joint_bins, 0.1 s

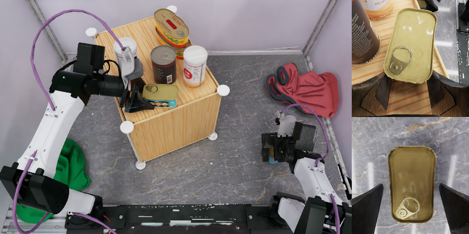R joints -14 59 21 -16 -13 -15, 231 -334 33, 61 7 -79, 9 -100 -2, 84. L joints -14 82 88 -55 60 45, 281 99 319, 11 -92 -37, -99 -12 2, 50. Camera -156 1 961, 50 3 -86, 1 -100 -3

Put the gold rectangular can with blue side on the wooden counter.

128 130 127 130 128 128 255 128 128 128 128 128 128 107
